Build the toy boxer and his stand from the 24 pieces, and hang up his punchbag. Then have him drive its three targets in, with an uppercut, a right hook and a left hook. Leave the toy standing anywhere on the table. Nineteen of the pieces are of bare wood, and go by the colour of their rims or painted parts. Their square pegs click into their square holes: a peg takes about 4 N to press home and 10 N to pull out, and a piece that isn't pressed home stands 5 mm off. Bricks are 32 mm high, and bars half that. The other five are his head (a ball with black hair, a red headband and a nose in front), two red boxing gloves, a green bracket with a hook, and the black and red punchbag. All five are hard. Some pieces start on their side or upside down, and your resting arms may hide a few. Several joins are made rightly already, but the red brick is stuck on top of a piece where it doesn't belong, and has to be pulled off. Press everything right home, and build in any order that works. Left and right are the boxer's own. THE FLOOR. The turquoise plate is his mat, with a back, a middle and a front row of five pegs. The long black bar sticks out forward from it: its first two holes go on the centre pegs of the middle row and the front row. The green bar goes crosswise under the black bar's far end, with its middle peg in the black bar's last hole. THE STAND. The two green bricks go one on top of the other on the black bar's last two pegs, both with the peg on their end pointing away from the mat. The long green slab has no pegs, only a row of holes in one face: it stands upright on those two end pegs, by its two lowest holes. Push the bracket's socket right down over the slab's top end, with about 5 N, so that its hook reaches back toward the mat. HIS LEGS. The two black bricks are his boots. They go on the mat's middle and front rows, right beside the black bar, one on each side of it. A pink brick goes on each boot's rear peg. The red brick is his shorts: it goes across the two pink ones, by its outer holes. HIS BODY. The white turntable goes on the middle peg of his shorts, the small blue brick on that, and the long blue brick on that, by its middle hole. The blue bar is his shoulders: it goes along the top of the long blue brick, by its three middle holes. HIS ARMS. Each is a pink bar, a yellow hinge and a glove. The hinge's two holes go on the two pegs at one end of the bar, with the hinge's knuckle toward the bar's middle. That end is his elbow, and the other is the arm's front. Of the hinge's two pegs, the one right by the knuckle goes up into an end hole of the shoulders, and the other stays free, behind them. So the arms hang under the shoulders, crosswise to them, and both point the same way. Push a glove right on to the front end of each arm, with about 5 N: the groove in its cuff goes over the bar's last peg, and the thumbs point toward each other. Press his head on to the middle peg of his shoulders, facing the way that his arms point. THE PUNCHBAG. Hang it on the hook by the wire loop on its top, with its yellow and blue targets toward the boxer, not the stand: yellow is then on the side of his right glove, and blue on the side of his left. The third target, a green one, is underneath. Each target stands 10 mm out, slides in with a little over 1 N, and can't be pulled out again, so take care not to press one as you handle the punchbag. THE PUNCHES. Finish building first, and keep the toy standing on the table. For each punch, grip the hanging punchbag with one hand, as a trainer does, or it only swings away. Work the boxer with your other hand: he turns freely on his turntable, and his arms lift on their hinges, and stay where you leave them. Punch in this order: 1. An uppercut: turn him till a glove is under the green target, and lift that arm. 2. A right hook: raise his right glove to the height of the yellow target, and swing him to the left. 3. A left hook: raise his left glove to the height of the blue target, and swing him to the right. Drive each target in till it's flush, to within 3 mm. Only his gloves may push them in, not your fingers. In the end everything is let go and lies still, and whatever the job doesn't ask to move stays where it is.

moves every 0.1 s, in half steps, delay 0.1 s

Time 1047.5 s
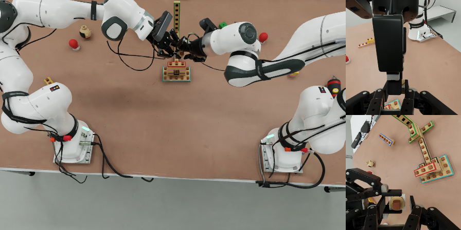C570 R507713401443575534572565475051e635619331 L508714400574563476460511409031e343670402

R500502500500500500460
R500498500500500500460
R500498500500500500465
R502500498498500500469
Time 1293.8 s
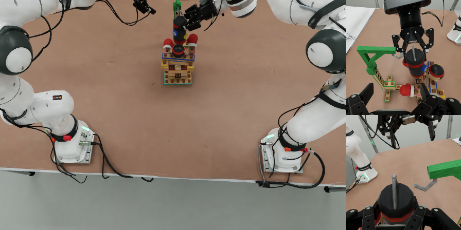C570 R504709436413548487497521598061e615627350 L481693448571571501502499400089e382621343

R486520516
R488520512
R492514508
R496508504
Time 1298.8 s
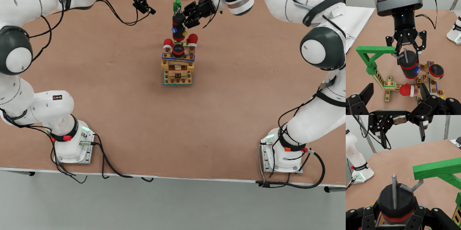C570 R503710442413549489498519598061e613629354 L481693448571571501502499400089e382621343

R492514530
R492514530
R492514528
R492514528
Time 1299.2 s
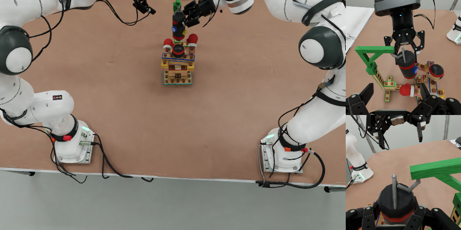C570 R503710443413549489498519598061e613630355 L481693448571571501502499400089e382621343

R492514526
R494514524
R494516522
R494516520
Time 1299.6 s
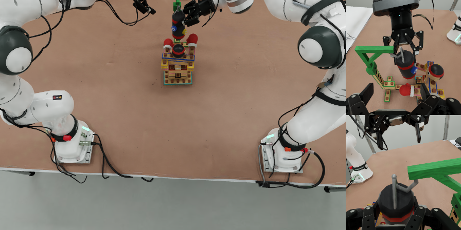C570 R503710444413549489498519598061e612630356 L481693448571571501502499400089e382621343

R494514520
R494512518
R494508514
R496504508
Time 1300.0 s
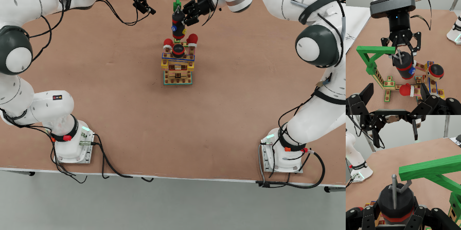C570 R503712446414550488498520598061e612632358 L481693448571571501502499400089e382621343

hold
R498496496
R500494494
R502496494
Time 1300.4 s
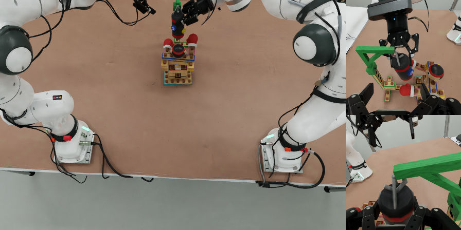C570 R502713447414550487497521598061e611633359 L481693448571570501502499400089e382621343

R504496496
R504498496
R504498496
R504498496
R504498496
R504498496
R504498496
R504498496
R504500496
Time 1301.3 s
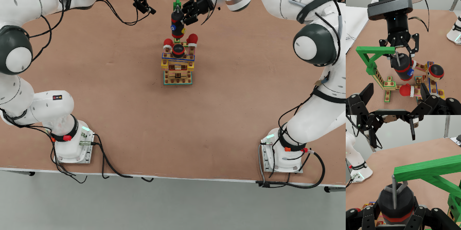C570 R502712447414550487497521598061e611633359 L481693448571570501502499400089e382621343

R504502496
hold
hold
hold
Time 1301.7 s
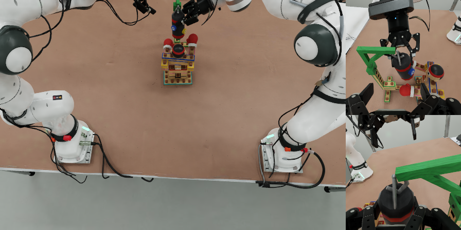C570 R502712446414550487497521598061e611632358 L481693448571570501502499400089e382621343

hold
hold
R498504504506500500490
R498508506510500500490
R498512506514500500490
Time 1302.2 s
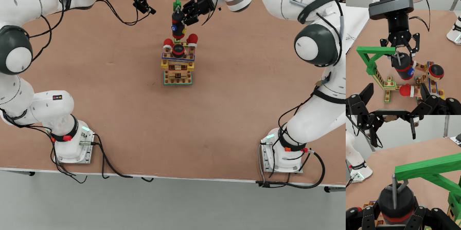C570 R503712447414550488498521598061e611632358 L481693448571570501502499400089e382621343

R498514504516500502490
R498512504516500502490
R496510502514500504490
R494506502512500504490
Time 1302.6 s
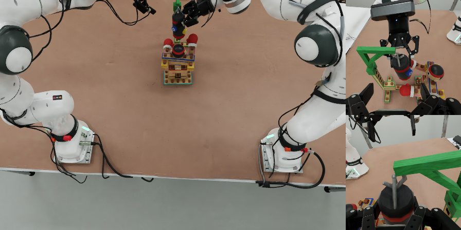C570 R503715448415552491499515599061e611632358 L481693448571570501502499400089e382621343

R494502502512500506490
R492504504512500506490
R492504504512500506490
R492506504512500506490
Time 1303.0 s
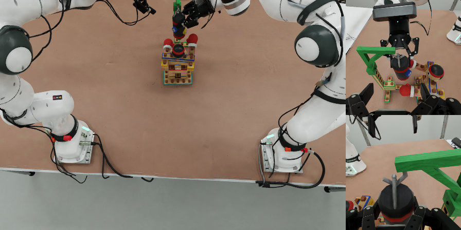C570 R503716448415553494498509600061e611632358 L481693448571570501502499400089e382621343

R492508504512500506490
R492508504512500506490
R492510504512500504490
R494510504510500504490
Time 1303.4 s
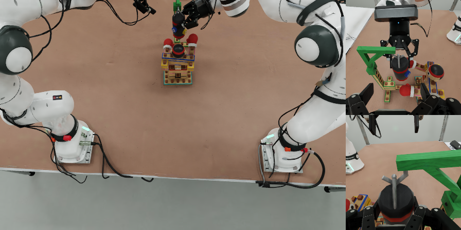C570 R503717449415553496498504600061e611632358 L481693448571570501502499400089e382621343

R494510504510500504490
R494510502508500504490
R494508502506500504490
R494506500
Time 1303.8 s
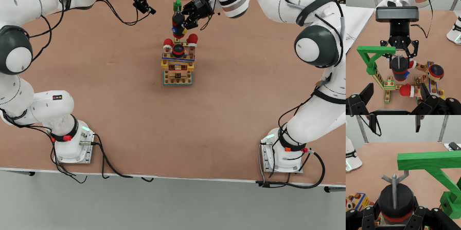C570 R503718449415553498498501600061e611632358 L481693448571570501502499400089e382621343

R494506500
R494506500
R496506500
R498506500
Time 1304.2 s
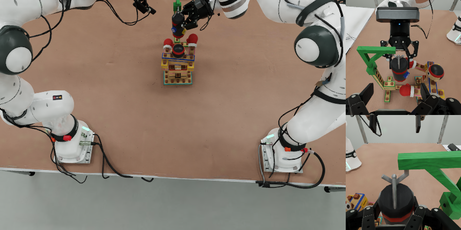C570 R503718449415552498498500600061e611632358 L481693448571570501502499400089e382621343

R498506500
R498506500
R498506498
R498506500
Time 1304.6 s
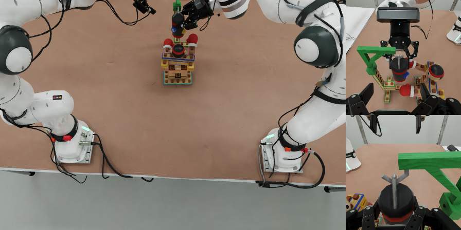C570 R502718450414551499498499600061e611632357 L481693448571570501502499400089e382621343

R500506500
R500506500
R500506500
R500506500
R500506500
R500506500
R500506500
R500504500
R500504500
R500504502
R500504502
R500508502
R500510502
R500510502
R500510502
R500510502498500500524
R500510504498502500524
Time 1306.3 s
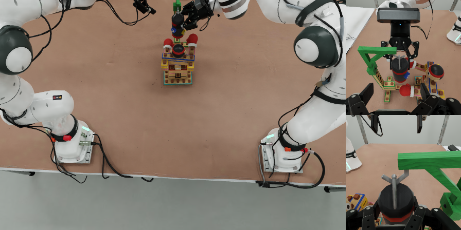C570 R502718449414551498498499600061e610632357 L481693448571570501502499400089e382621343

R500510504500502500524
R500508504500502500519
R498492508502502502506
R496478510
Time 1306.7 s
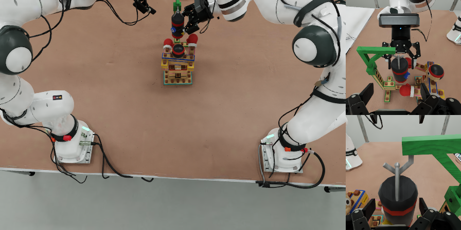C570 R503722448415552497497501600085e610633358 L481693448571570501502499400089e382621343

R496474510
R496476508
R498482502
R500488498
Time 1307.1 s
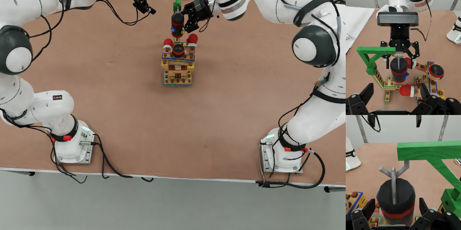C570 R502721450414551498498500600085e610633359 L481693448571570501502499400089e382621343

R502494496
R502498496
R502500496
R502502496
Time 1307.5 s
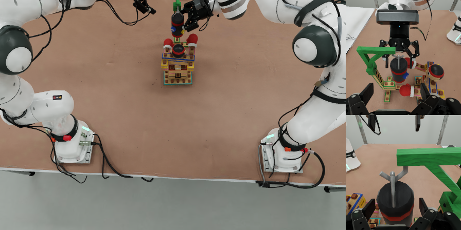C570 R502719450414551499498499600085e610633358 L481693448571570501502499400089e382621343

R502502496
R502502494
R502502496
R502502496
R502500496
hold
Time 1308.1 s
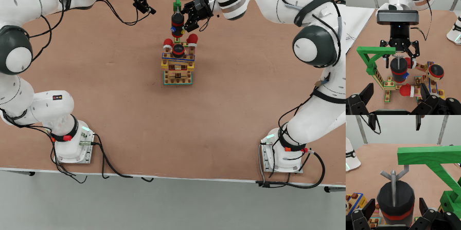C570 R502719450414551499498499600085e610633358 L481693448571570501502499400089e382621343

hold
hold
hold
hold
